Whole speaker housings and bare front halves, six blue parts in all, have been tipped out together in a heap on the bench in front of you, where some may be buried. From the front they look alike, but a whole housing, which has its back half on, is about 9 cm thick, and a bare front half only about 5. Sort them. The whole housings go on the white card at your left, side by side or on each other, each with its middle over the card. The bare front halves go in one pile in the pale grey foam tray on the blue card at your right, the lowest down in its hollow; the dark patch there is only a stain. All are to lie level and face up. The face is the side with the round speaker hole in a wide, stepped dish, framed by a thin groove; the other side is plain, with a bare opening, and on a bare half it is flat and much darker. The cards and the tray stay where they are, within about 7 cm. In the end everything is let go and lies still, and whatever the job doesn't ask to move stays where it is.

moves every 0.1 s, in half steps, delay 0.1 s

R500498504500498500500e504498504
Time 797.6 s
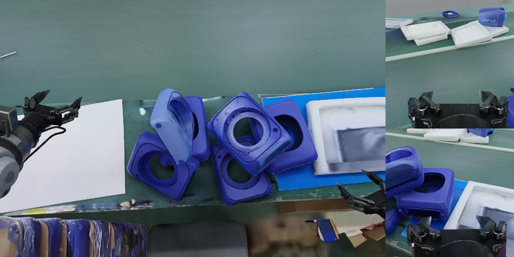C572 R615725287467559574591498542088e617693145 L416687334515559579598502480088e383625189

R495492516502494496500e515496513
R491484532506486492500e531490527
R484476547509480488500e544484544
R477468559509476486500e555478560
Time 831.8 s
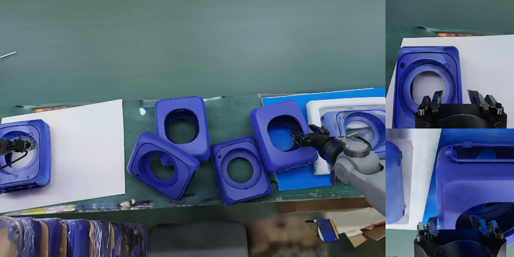C572 R590749333482577561404500473062e631628227 L373730308498597525599498515048e422601237

R500510508
R500510508
R500510508
R502510506
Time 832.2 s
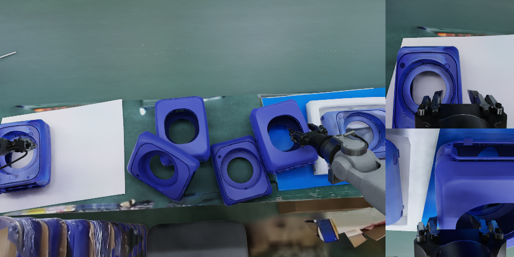C572 R589750334482577561404500473062e631630229 L373730308498597525599498515048e422601237

R502506504500500500460
R502502502500500500460
R502500502500500500460
R498502498498500502467
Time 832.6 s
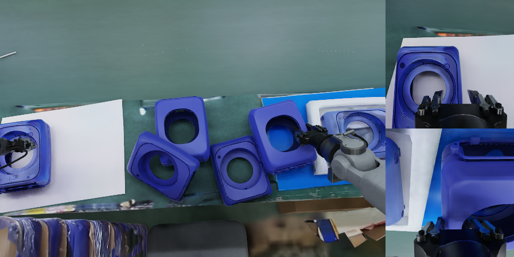C572 R590751335483577561404500473034e631630230 L373730308498597525599498515048e422601237

R498502498500500502467
R498502500500500500467
hold
hold
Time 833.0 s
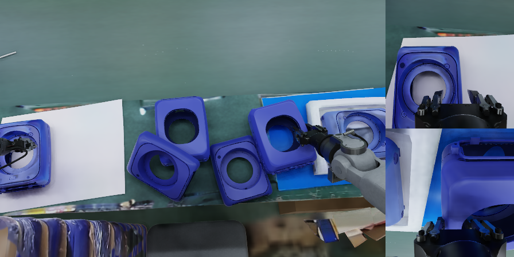C572 R590751335483577561404500473034e632631230 L373730308498597525599498515048e422601237

hold
hold
R498480498 L518488503508510504526
R498460498 L536478504514520509526
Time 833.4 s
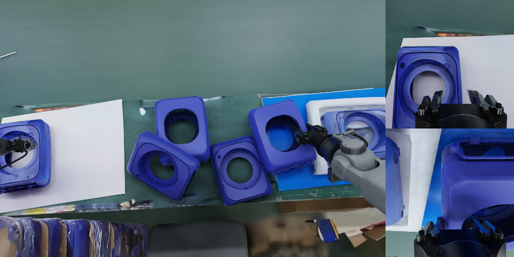C572 R590751335483577561404500473034e631630229 L373730309498596526599498514052e422600236

R496436502 L550472500516524509517
R496424506 L550474500516524511500
R496436506502500502490 L540480498512518509500
R478452505497500514490 L546478500514522509500
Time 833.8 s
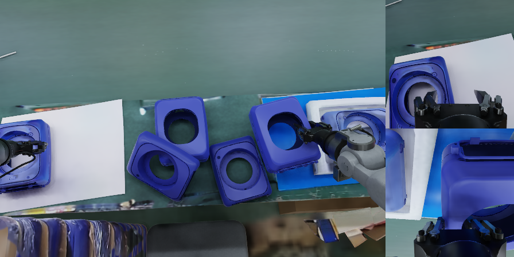C572 R589740334482578560404499473034e629624224 L381725310496593537600505498074e426595228

R456460502493500524490 L554472504520528511500
R450462510495500528490 L562468501522530511500e503480430
R450470510495500528490 L564468499519530513500e497484428
R450478508493502528490 L566466503522530511500
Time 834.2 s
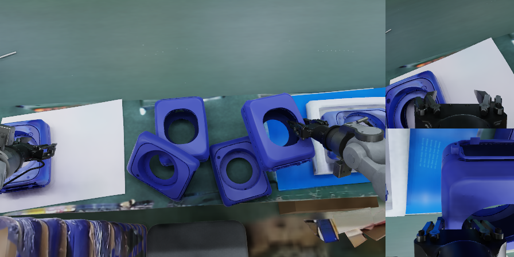C572 R580734333469577556406482473034e630624222 L391719311497586550597515480074e429591219

R448480506493500528490 L566466505522530511500
R448480506493500528490 L560468501519528513500
R450480506493500528490 L560470501519528513500e496496446
R448478506493500528490 L560470501521530513500e486500445
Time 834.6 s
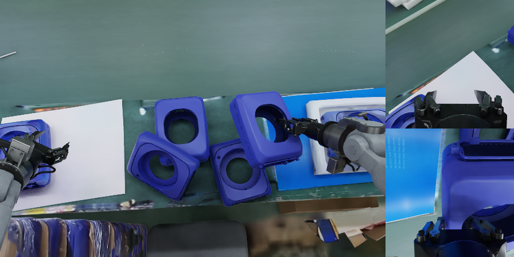C572 R568730333454573550411461474034e632628224 L403713312502578563588529463074e430589208

R450480506491500528490 L564466505522530511500
R448480506493500528490 L562468503520530511500
R450480506493502530490 L560468503521530513500
R448480504491500530490 L558468501521528513500e490504464
